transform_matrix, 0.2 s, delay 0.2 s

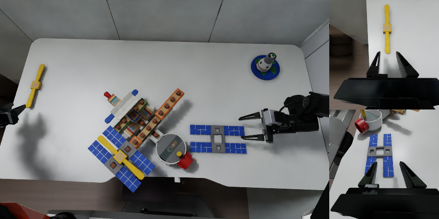R 344 -238 54, -5 86 -50, 100 5 -1, 58. L 361 564 63, 71 -1 -70, -2 -100 0, 41. Camera 178 23 690, 32 2 -95, 8 -100 0
right matrix: -0.019 0.999 -0.046 0.344 0.504 0.050 0.862 -0.238 0.863 -0.007 -0.505 0.054; gripper: 0.058
left matrix: 0.704 -0.020 0.709 0.361 -0.015 -1.000 -0.013 0.564 0.710 -0.002 -0.705 0.063; gripper: 0.041

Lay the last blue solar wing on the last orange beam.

right matrix: -0.020 0.999 -0.046 0.345 0.504 0.050 0.862 -0.230 0.863 -0.006 -0.504 0.042
left matrix: 0.705 -0.021 0.709 0.361 -0.015 -1.000 -0.015 0.564 0.710 0.000 -0.705 0.062; gripper: 0.042
